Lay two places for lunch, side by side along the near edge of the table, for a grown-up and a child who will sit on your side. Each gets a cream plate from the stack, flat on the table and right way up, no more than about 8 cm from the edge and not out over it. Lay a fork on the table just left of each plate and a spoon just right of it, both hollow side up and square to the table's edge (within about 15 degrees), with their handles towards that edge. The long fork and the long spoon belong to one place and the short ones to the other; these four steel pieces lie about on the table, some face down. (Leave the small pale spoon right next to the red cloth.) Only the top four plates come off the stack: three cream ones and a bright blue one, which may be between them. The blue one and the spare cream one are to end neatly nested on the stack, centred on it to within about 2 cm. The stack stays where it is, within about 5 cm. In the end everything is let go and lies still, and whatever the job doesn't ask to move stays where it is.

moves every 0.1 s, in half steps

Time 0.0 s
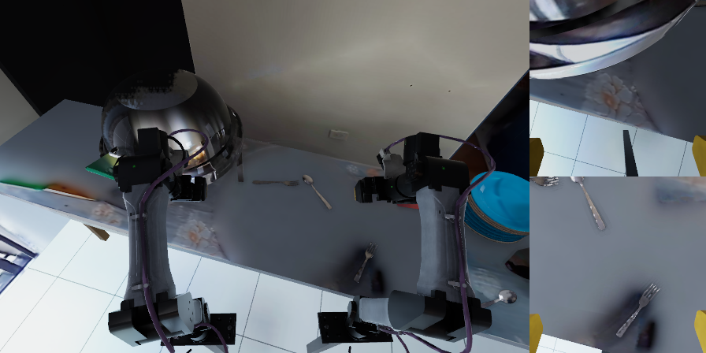C550 R584637350498589546600501503093 L447637348498588547600500503093

R506520494494506502488
R513542487490514503488
R525584476480528507481
R536608468476542508487
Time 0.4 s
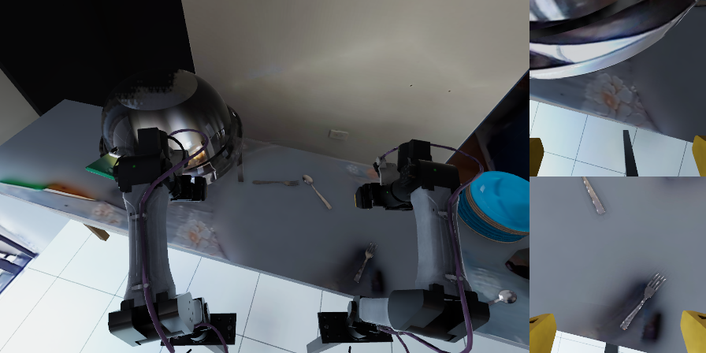C550 R585648347497593536600504497072 L447637348498588547600500503093

R548616463476550508482
R552616463478554505488
R554614467478556503481
R552616467478556503487
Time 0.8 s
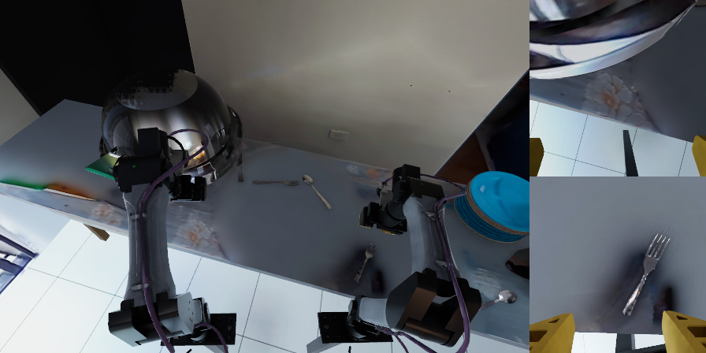C550 R591669340499598519596507472048 L447637348498588547600500503093

R552620469476556504491
R554630469470556504500
R547610475474548502500
R539584481480538499500
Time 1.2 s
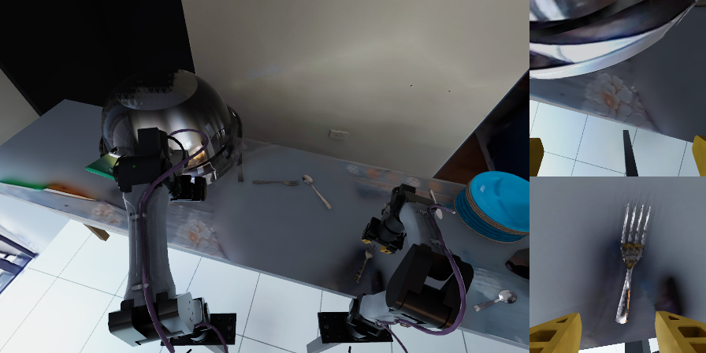C550 R597689334497600503586504449043 L447637348498588547600500503093

R527544490492526497500
R520520493496516496500
R511508491496510496500
R507506488494508498500
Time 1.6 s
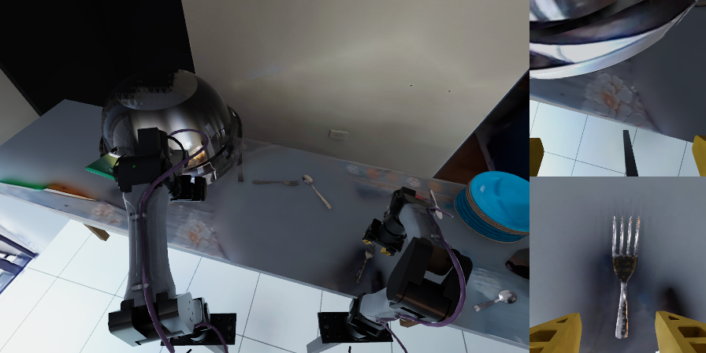C550 R599692335499600504582503444043 L447637348498588547600500503093

R505506486492506499500
R505506484492506499500
R505506484492506501500
R501506486494504500500
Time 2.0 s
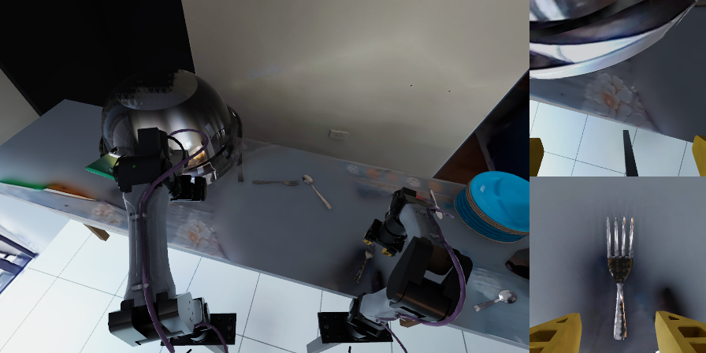C550 R600692335500600503581502441043 L447637348498588547600500503093

R499504488
R496502492
R498500494
R496500494
R496500496
R496498496
R496498496
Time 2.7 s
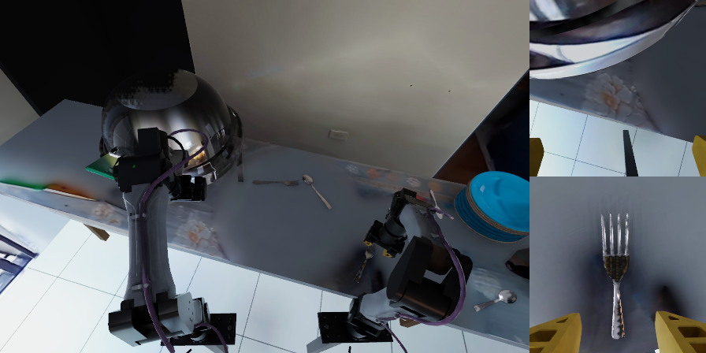C550 R600693334500600502581501441043 L447637348498588547600500503093

R498500496
hold
hold
hold
R489518491
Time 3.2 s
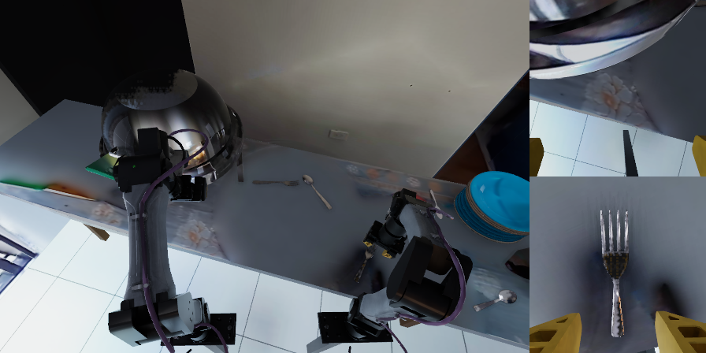C550 R600693333499600500581501441043 L447637348498588547600500503093

R481538479
R474560474
R479562487510500495500
R493550512517498491500
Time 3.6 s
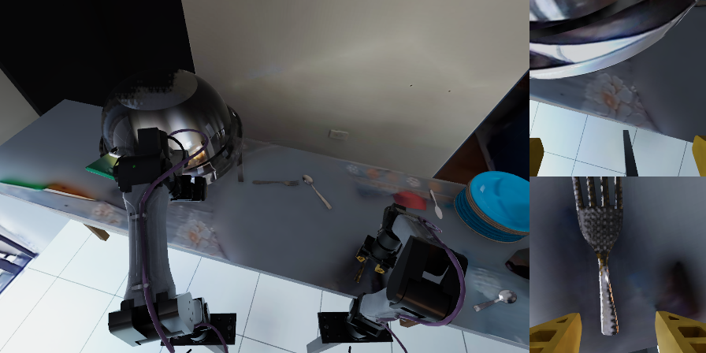C550 R595704323495599491580499441043 L447637348498588547600500503093

R504540532521498491500
R513530541523500490500
R513528539519500491500
R510524533516500493500
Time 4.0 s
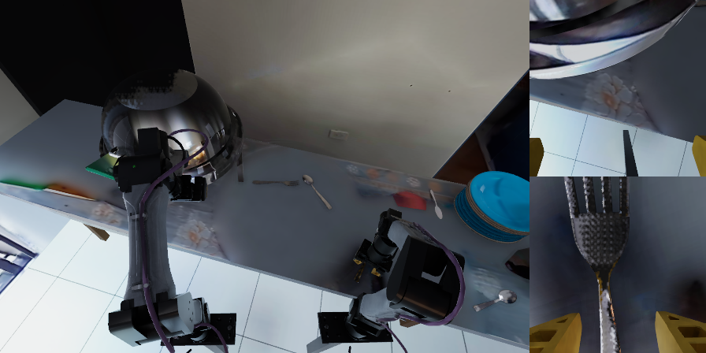C550 R595709324497600495580500440043 L447637348498588547600500503093

R510518529514498495500
R508510528512498495500
R508506528512498495500
R506504526510498495500
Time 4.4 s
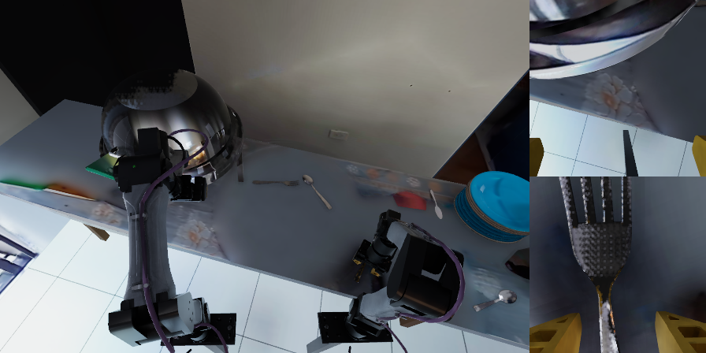C550 R595711325497600496580500440043 L447637348498588547600500503093

R506504526510498495500
R506504524510498495500
R506504526510498495500
R505504522510498495500
R505504522510498495500
R505504522510498495500
R505504522510498495500
R505504522510498495500
R505504522510498495500
R505504522510498495500
R505504522510498495500
R505504522510498495500
R505504522510498495500
R505504522510498495460 L525500508500504500492
R505504522510498495460 L549500515502510500492
R507480518508500496481 L590500534502520498488
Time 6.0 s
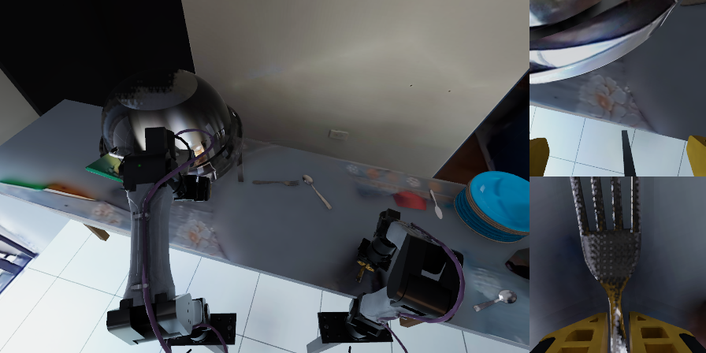C550 R595711326498600499581501441009 L453637349502588547600499497084

R505458510504500498492 L616500553504526498492
R505428512504500498492 L627502570506530498488
R503398512506498498492 L627496582510530497492
R469406520506474498492 L622492590514530497488
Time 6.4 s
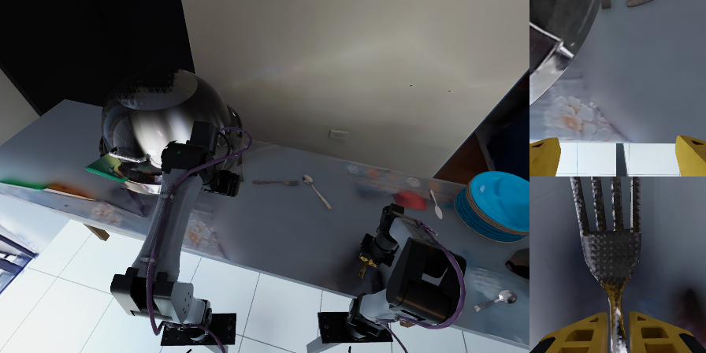C550 R596703329499600501581501442009 L475641358513589543597497476069

R433430520502450498492 L620494597516532497491
R415484513496440500493 L619506603516536495487
R425518513496442500492 L617514605516540495492
R456538509500462500492 L615528607516544493488
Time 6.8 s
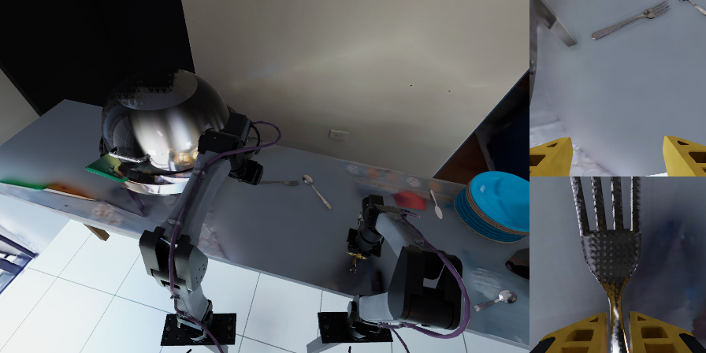C550 R583701332499600500594501466009 L492646374521588543592498460053

R476556508500474500492 L617538607515550491492
R493548510504486500492 L611552605515554489491
R499536520508490499492 L607562603515554489495
R502520524510494499492 L597574600515554489500
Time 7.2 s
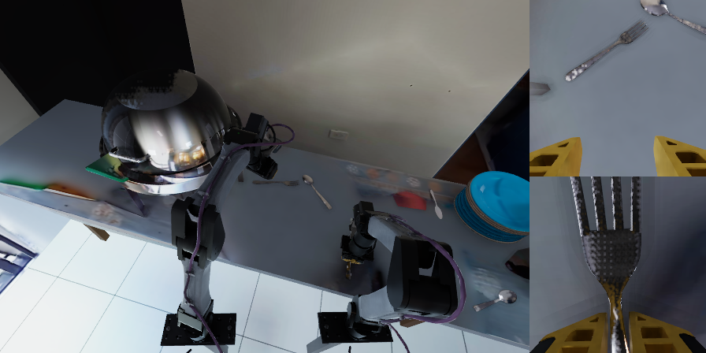C550 R581709330499600497596500472009 L507660390531587538581497441042

R501514520508494499492 L592580596517554489500
R499506516508494499492 L582590593517552487500
R499502510506494500493 L574596589515550487500
R499500508504494500492 L560602586515548487500
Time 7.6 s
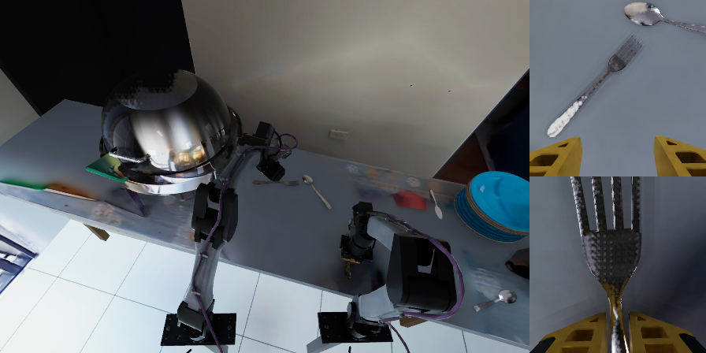C550 R582711332499600499596501472009 L517679403541586532566497425042

R499500508504494500492 L549606585515546487500
R499500508504494500528 L532588568513538489500
R499500508504496500528 L518566557511530489500
R497492508504496502521 L510526535509522489500
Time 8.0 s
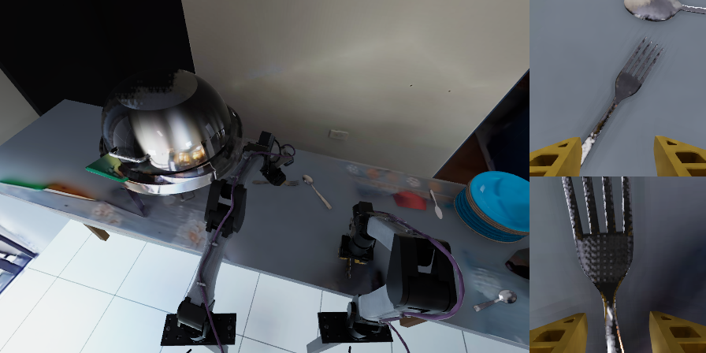C550 R583711332501600499596498473035 L520697412546584527554497416042

R500500500500500500500 L500500500500500500500
L500500500500500500500
hold
L498488504
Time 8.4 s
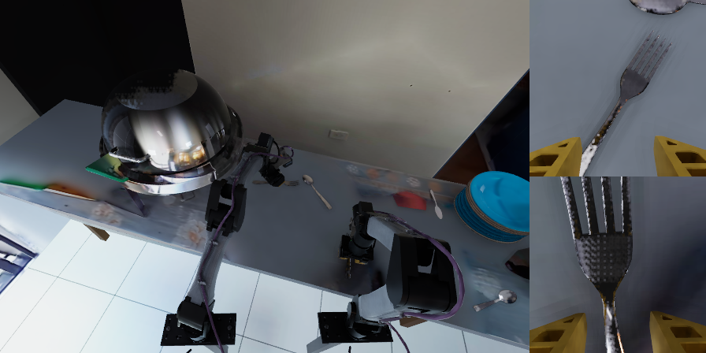C550 R583711332501600499596498473036 L520699413546585526553497416042

L502488504
L502488504
L502488504
L502488504
L502488504
L502488504
R498492500 L500492502
R498484502
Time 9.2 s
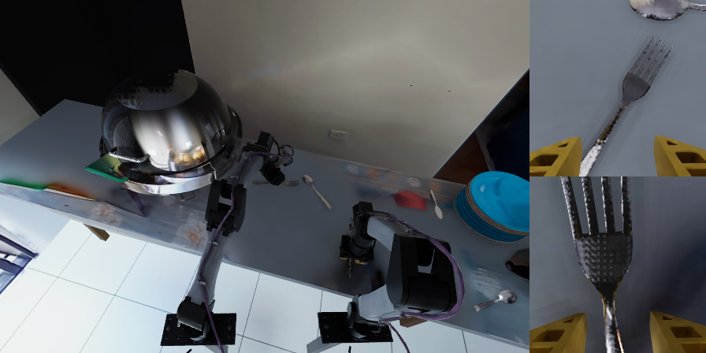C550 R583711332501600499596498473036 L520698414547584528553498415042

R496460504
R492434506
R493420508
R493416508
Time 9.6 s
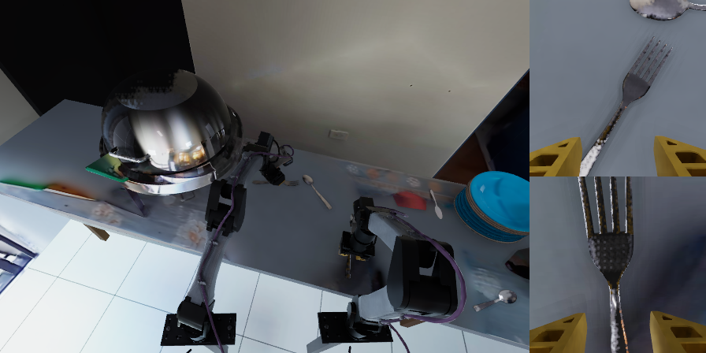C550 R582705333501600499596498473036 L520698414547584528553498415042

R494438498
R494458492
R494472492
R496474498
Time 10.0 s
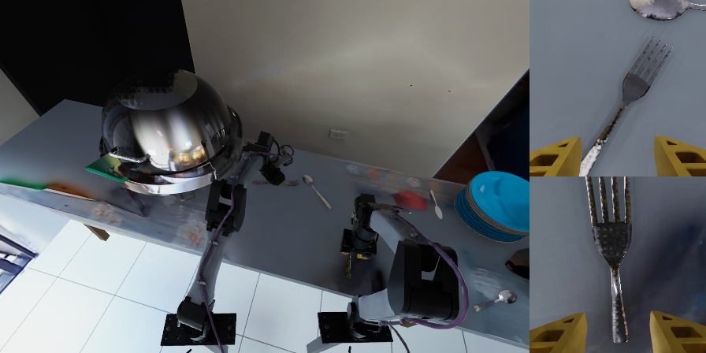C550 R582702332501600497596498473036 L520698414547584528553498415042

R496474502
R496476504
R498484504
R498494500
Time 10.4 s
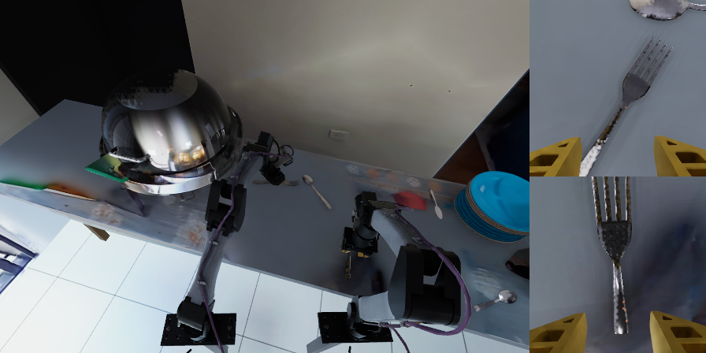C550 R582698333501600499596498473036 L520698414547584528553498415042

hold
hold
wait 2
L506522508504506496506
L513544517509510489506
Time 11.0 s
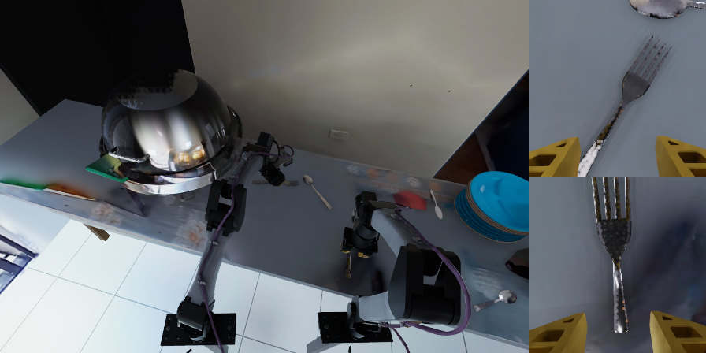C550 R582698332501600498596498473036 L520699413547584527553498415046

L515556519509510489505
L513558521509510489500
L512552523509508491500
L507560520508506494500
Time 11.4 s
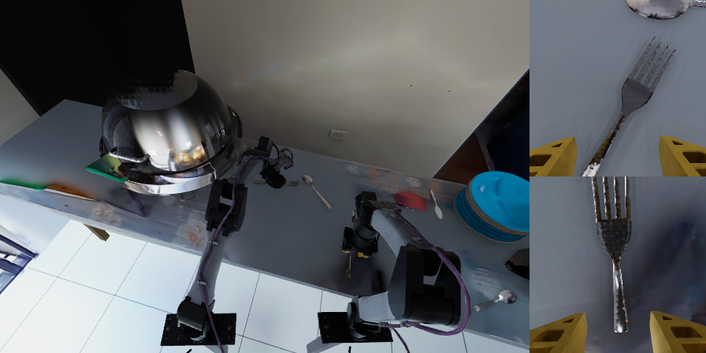C550 R582698332501600498596498473036 L522703415551581529551499414049

L503564512502504496500
L501562508
L501548510
L501540508
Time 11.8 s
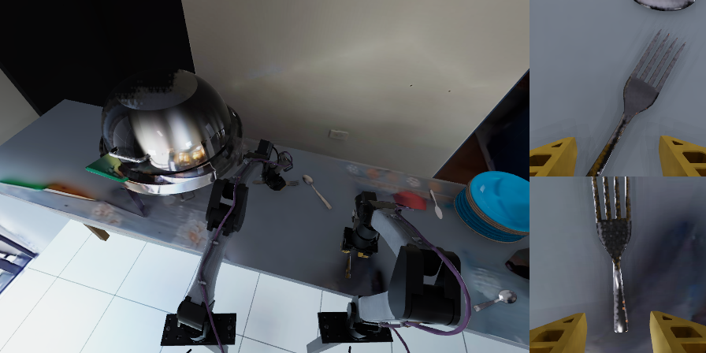C550 R582698332501600498596498473036 L522706415551581529551499414049

L501538508
L498538506
L498538506
L498540504
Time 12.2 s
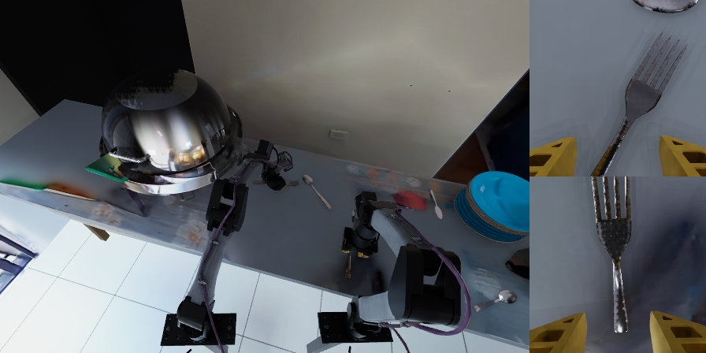C550 R582698332501600498596498473036 L522708415552580529550499414049

L498536502
L498520502
L500506502
L502506498
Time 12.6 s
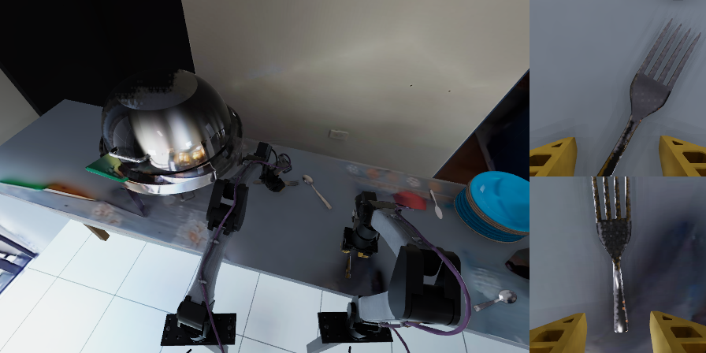C550 R582698332501600498596498473036 L522710416552580529550499413049

L502506498
L500506498
L500506498
L500506498
L500506498
L500506498
L500506498
L500506498
L500506498498500502460
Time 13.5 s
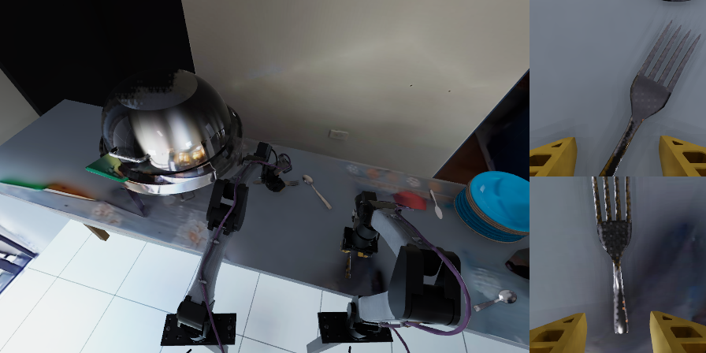C550 R582698333501600499596498473036 L522710416553580529549499413040

L500504498500500502460
L500506496498500502470
L498506494496498502490
L498504494496498502493
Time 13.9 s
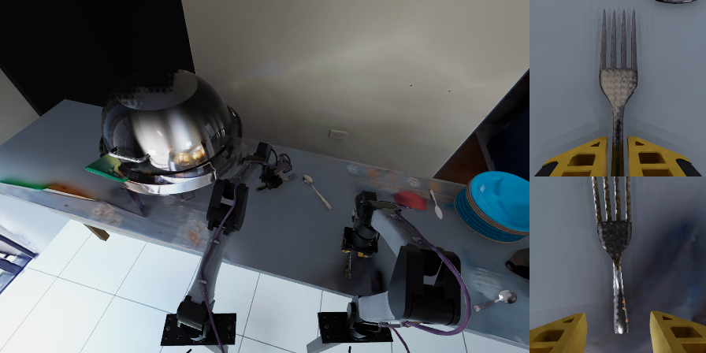C550 R582698333501600499596498473036 L522710417553579529549500413008

L498504494496498502493
L498504494496498502493
L498492494
L496480496
L496450498
L496422498
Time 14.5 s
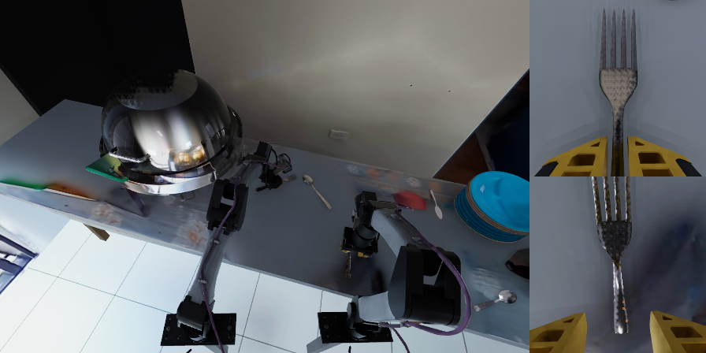C550 R582698333501600499596498473036 L522709415552581527549497413008

L498414502
L501412508508500499493
L501432508508500499493
L501442510508498499493
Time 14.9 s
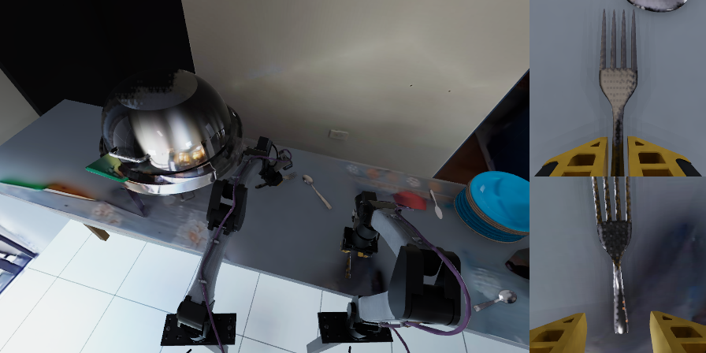C550 R582698333501600499596498473036 L522704414552582524549495413008

L501446514510498497493
L501450516512498497493
L503452518514498497493
L505452518514500497493
L503454518514500497493
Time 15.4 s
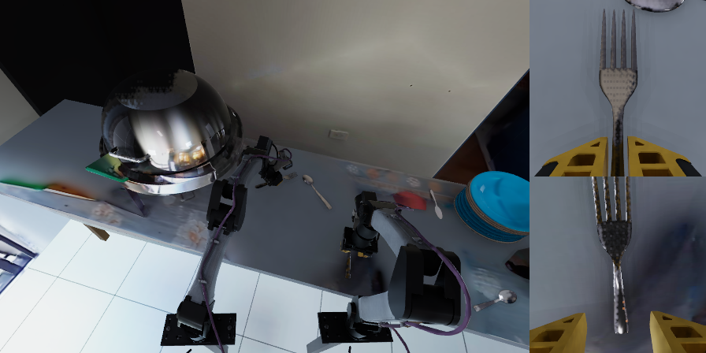C550 R582698333501600499596498473036 L521703414551582524549495413008

L501454518514498497493
L503462512510500497493
L503464510510500497493
L503464510510500497493
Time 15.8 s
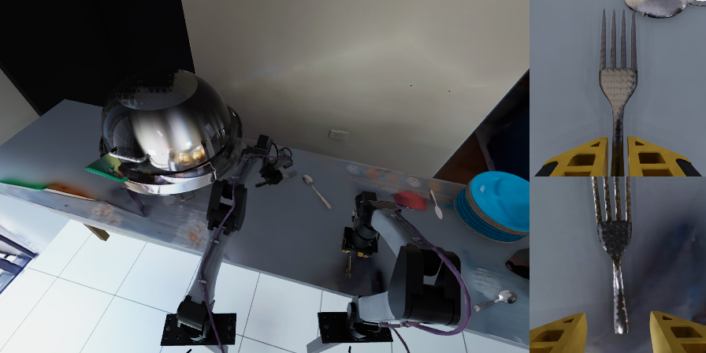C550 R582698333501600499596498473036 L522702415552582525549496413008

L503468510508500497493
L503476508506500498493
L502490504
hold
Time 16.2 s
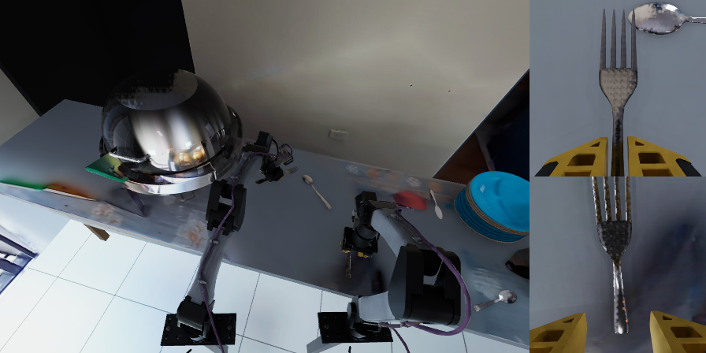C550 R582698333501600499596498473036 L522698416552580528549499413008

L500506498
L500506498
L500506498
L500506498
L500504498
L500506498
L500506498
L500504498
L500504498
R497496520508494503500 L491496485498492502493
R494494538516488507500 L482488473496484502493
R487490579537474514500 L458478445496466506493
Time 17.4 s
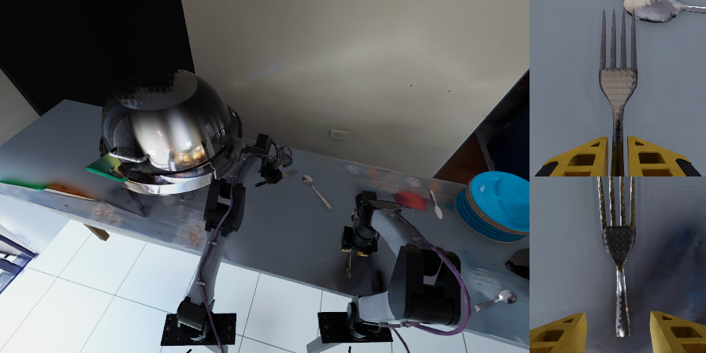C550 R581698335500600502597501475036 L520699412550582527553496415008

R479484616553462519500 L440460432500452506493
R477478642565454520505 L422462413504440506493
R478474656573448517505 L418470413510432505493
R478474662579444513500 L416496409512428503493
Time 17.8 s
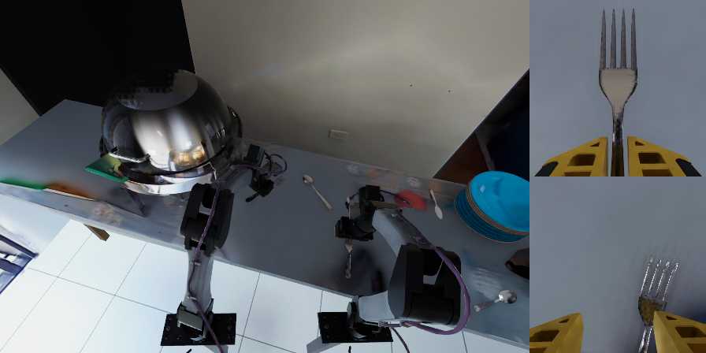C550 R578697351488595527599513497040 L507694393538585537573497432008

R476476664581442509500 L416516407512428501493
R476474664582440503500 L420532411514432499493
R476472664586440499500 L423534417516436499493
R481468641578448497500 L436532440518444499493
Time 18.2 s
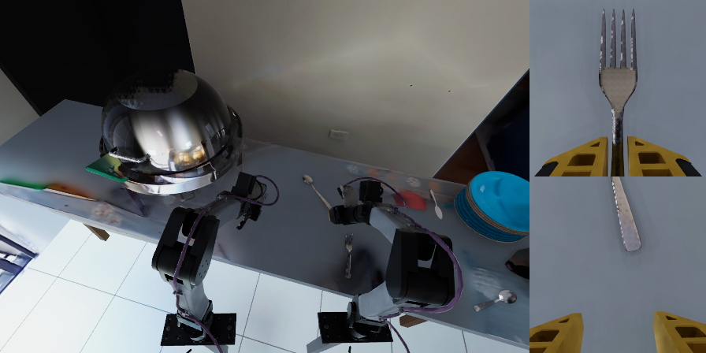C550 R574696371474581552595513527040 L495700372524585547590498457008

R486466619568456496500 L447528455518454499493
R491466583550470495500 L465530482516466499493
R495472554536482496500 L474538494512476499493
R500476538524488498500 L486536507510484499493
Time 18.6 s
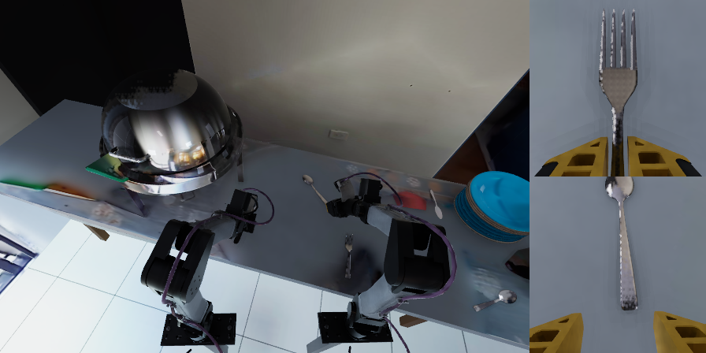C550 R573694381468571563591505541040 L489704366518582554596498471008

R502484528518492499500 L491534509508490501493
R501488522512494499500 L493534508504492504493
R503492520512496501500 L492536504500494506493
R503494516508496501500 L492536499498494506493
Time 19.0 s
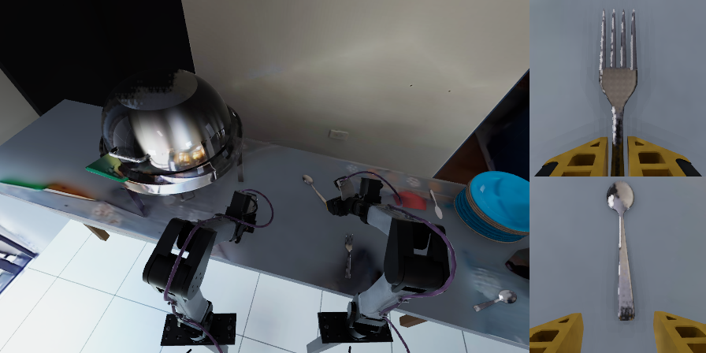C550 R573693383467568566590503543040 L490705368518579558596498473008

R503494514506498500500 L490534497496496506493
R501494508 L492532495496496506493
R500494506 L492532493496496506493
R498494504 L490532493494496506529
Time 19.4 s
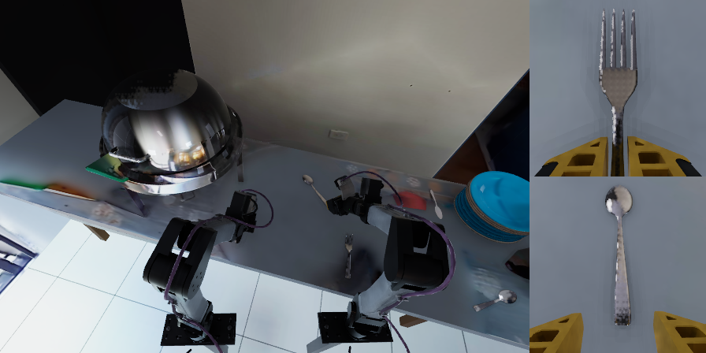C550 R573693383466567566590502544040 L490705369518579559596498474011

R500494504 L490532493494496506529
R500496504 L492528493494498506521
R500496504 L494518494496498504500
R498496504 L498508496
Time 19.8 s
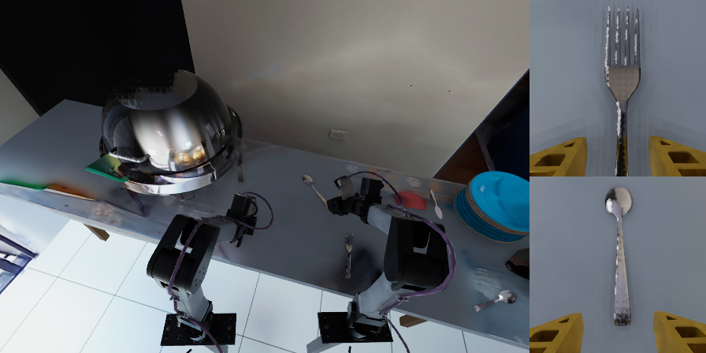C550 R573693383466567567590502544040 L488709368515580557597500475036

R500496504
R500496502 L500492500
L500484498
L500462498
